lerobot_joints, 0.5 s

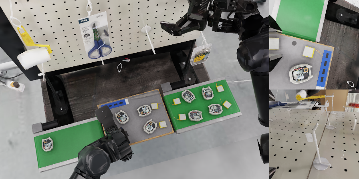R joints -52 -25 12 -89 -21 43 54, 645 -140 594, 54 83 -14, 84 -52 13, 107. L joints -25 18 -46 -91 94 31 81, 460 66 144, 41 10 -91, 25 -97 1, 40. Camera 161 56 1198, 40 -10 -91, -25 -97 0
{"right_j1.pos": -51.6, "right_j2.pos": -25.0, "right_j3.pos": 11.8, "right_j4.pos": -88.7, "right_j5.pos": -21.5, "right_j6.pos": 43.2, "right_j7.pos": 53.9, "right_grip.pos": 100, "left_j1.pos": -25.5, "left_j2.pos": 18.2, "left_j3.pos": -46.1, "left_j4.pos": -90.8, "left_j5.pos": 94.4, "left_j6.pos": 30.8, "left_j7.pos": 81.4, "left_grip.pos": 38}

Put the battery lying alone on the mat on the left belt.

{"right_j1.pos": -51.6, "right_j2.pos": -25.0, "right_j3.pos": 11.8, "right_j4.pos": -88.7, "right_j5.pos": -21.5, "right_j6.pos": 43.2, "right_j7.pos": 53.9, "right_grip.pos": 100, "left_j1.pos": -26.3, "left_j2.pos": 18.4, "left_j3.pos": -48.3, "left_j4.pos": -88.6, "left_j5.pos": 93.9, "left_j6.pos": 29.1, "left_j7.pos": 79.4, "left_grip.pos": 37}
